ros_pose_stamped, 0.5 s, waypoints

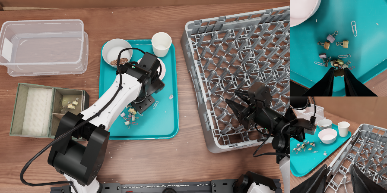R 272 -206 204, 69 60 -40, 65 -76 -1, 39. L 301 84 80, 0 -1 -100, -77 -64 0, 18. Camera 61 61 906, 30 0 -95, -3 -100 -1
right_pose: {position: {x: 0.2723, y: -0.2061, z: 0.2038}, orientation: {x: -0.786, y: -0.286, z: -0.511, w: 0.196}}
right_gripper: {position: 0.0389}
left_pose: {position: {x: 0.3009, y: 0.0838, z: 0.0798}, orientation: {x: 0.905, y: -0.426, z: 0.002, w: 0.003}}
left_gripper: {position: 0.0179}

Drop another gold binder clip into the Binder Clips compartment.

right_pose: {position: {x: 0.2722, y: -0.2059, z: 0.2041}, orientation: {x: -0.786, y: -0.287, z: -0.512, w: 0.196}}
right_gripper: {position: 0.0398}
left_pose: {position: {x: 0.3056, y: 0.2819, z: 0.1226}, orientation: {x: 0.985, y: -0.172, z: -0.005, w: 0.003}}
left_gripper: {position: 0.0137}
